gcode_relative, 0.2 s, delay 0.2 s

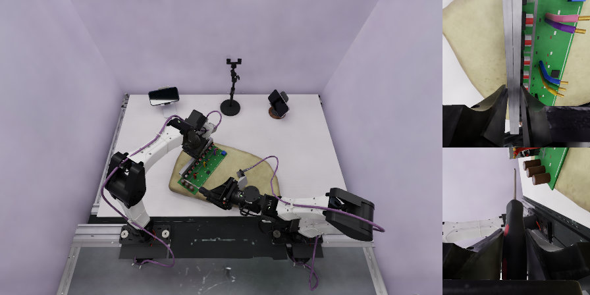R 118 46 145, 44 86 -27, -17 -21 -96, 28. L 308 111 113, 25 -18 -95, -58 -82 1, 16. Camera -157 3 970, 51 0 -86, 0 -100 0

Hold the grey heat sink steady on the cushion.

T1 G91 G1 X1.8 Y5.6 Z-1.2 A0.0 B0.0 C0.0 S0.0
T2 G91 G1 X0.0 Y0.0 Z0.0 A0.0 B0.0 C0.0 S0.0
